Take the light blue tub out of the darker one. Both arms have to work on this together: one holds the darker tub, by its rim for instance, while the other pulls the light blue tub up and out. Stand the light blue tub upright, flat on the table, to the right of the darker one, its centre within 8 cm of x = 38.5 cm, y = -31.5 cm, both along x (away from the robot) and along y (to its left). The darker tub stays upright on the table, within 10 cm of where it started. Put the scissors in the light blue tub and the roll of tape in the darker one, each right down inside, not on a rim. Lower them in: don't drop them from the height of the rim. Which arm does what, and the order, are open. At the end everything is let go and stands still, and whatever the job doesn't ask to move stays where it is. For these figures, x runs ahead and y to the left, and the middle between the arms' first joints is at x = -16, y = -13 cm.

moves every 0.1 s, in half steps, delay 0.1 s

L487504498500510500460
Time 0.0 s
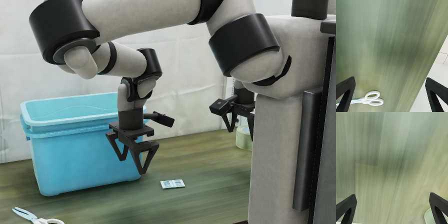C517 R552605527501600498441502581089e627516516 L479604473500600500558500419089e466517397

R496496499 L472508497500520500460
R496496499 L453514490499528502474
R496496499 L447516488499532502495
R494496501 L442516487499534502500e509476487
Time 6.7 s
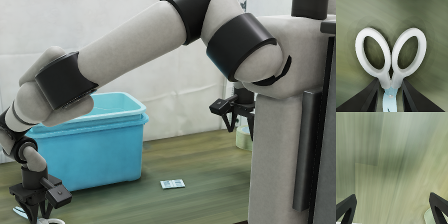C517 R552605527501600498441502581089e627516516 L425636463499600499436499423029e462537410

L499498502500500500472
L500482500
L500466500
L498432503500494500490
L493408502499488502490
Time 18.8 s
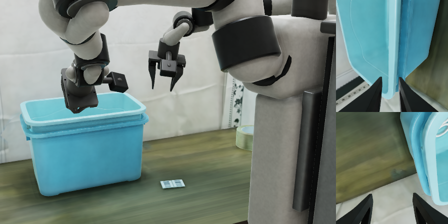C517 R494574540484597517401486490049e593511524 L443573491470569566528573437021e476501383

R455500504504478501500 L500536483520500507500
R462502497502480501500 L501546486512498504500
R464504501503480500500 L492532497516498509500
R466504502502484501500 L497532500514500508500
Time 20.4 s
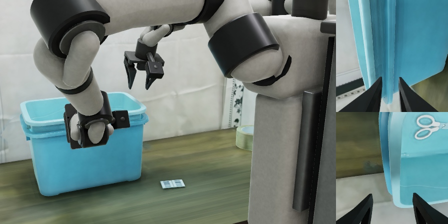C517 R477574543479596519409487461049e577516524 L443587491464543583518590461021e470512388

R496502495
R498502496
R498504493
R499504494
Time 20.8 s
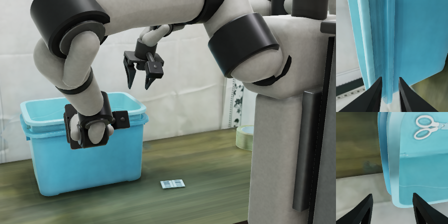C517 R477574543478596518409487461049e577516524 L443588491463543582518590461021e470512388

hold
hold
hold
hold
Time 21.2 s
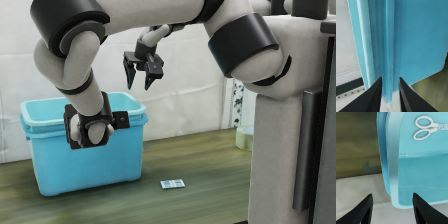C517 R477575542478596518409487461049e577516524 L443588491463543582518590461021e470513388

hold
R493518502 L499508512
R488536506500498500500 L497516520502500501500
R492532504 L501514518
R496532502 L499512519
R494526505 L492508521
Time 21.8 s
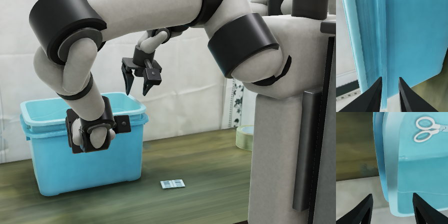C517 R475579543478596517409487460049e575519523 L443591492463543582518590460021e468515390

R492526504 L492510521
R496526502 L499510519e492526501
R497518500 L499506512e494522495
R498514503 L503512502
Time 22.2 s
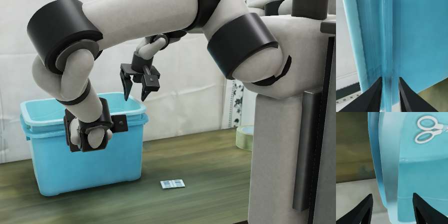C517 R474584544478596518409487460049e573521523 L441590497462540583516591463021e467519391

R498512503 L499518494
R498514503 L496510502
R498512503 L496510505
R498514503 L497510508
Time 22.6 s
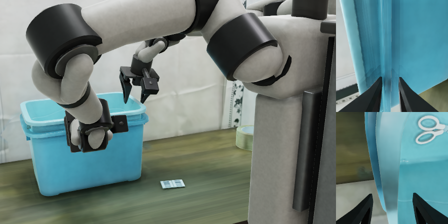C517 R473586544478596518409487460049e572522523 L441592497463541583517591462021e467520391

R498512503 L499508509
R499510502 L500508507e496520495
R500506500 L500508503e498518493
L505514494
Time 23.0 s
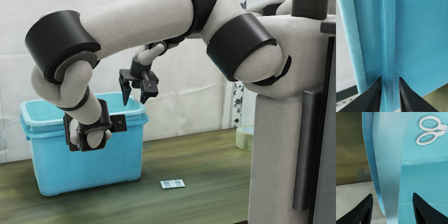C517 R473587544478596517409487460049e571523523 L440591500463540583516591463021e466522391

L501514491
L501506496
R500502503500500500460 L500506497497500500478
R500500503500500500460 L500504497497500500478
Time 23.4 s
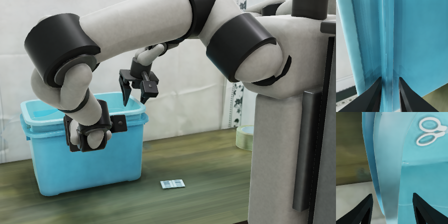C517 R473588544478596518409487460042e571523523 L440592499462541583516591463017e466523391

R502500501500500500465 L504510495497500498488
R500500500500500500484 L504510495497500498488
R499498502500500500484 L502510494497500498488
R500498503500500500484 L502510494
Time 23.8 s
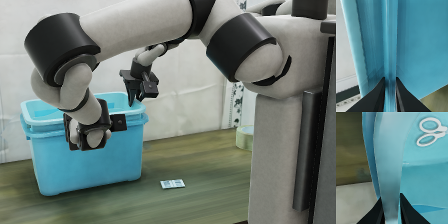C517 R473588544478596517410487459017e571523523 L440591499463540583515591463013e466523391

L502508497
L502506497
L502506497
L502506497
L502506497
L502506497
L501506498
L502506497
R500482500 L501506498
R500464500 L501506498
R498438499 L501506498
R496414502 L501506498
R490418503 L501506498
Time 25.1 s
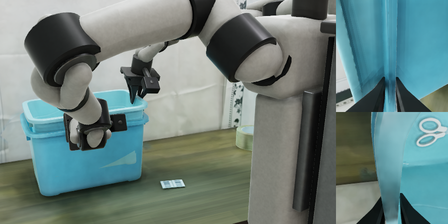C517 R474584544481597517409489460017e572521523 L440591499463541583516591462013e466523391

R488416496501498506490 L501506498
R494416495 L501506498
R494406498 L501506498e499512492
R492428501502502507490 L501506498e500514490
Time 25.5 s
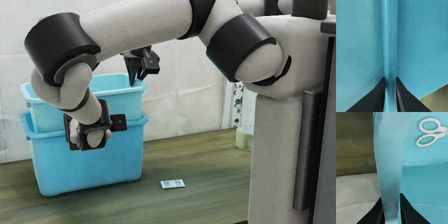C517 R474570544480597516410489459017e572515522 L440591499463541583516591462013e466523391

R492430501 L502510494
R496426499 L502506497
R492406497 L501506498
R490426497 L501506498
